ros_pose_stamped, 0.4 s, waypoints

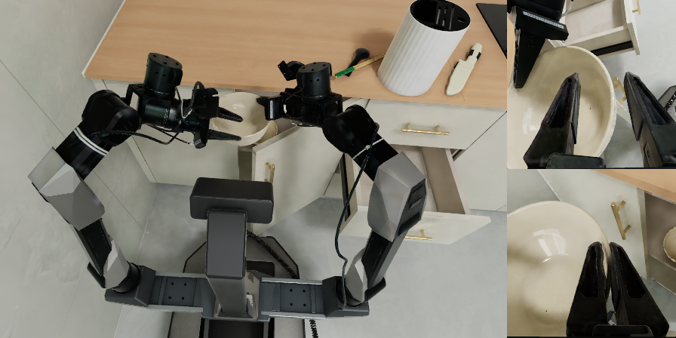R 356 -44 274, 59 69 -42, 61 -72 -33, 9. L 233 9 311, 15 -88 -44, -93 3 -37, 37. Camera -172 -39 797, 53 1 -85, 5 -100 2
right_pose: {position: {x: 0.3558, y: -0.0442, z: 0.2737}, orientation: {x: -0.816, y: -0.208, z: -0.440, w: 0.313}}
right_gripper: {position: 0.0088}
left_pose: {position: {x: 0.2335, y: 0.0088, z: 0.3106}, orientation: {x: 0.516, y: -0.674, z: 0.467, w: 0.248}}
left_gripper: {position: 0.0366}

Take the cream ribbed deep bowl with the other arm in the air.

right_pose: {position: {x: 0.3560, y: -0.0445, z: 0.2756}, orientation: {x: -0.811, y: -0.208, z: -0.445, w: 0.316}}
right_gripper: {position: 0.0000}
left_pose: {position: {x: 0.2352, y: 0.0182, z: 0.3284}, orientation: {x: 0.511, y: -0.672, z: 0.475, w: 0.248}}
left_gripper: {position: 0.0374}
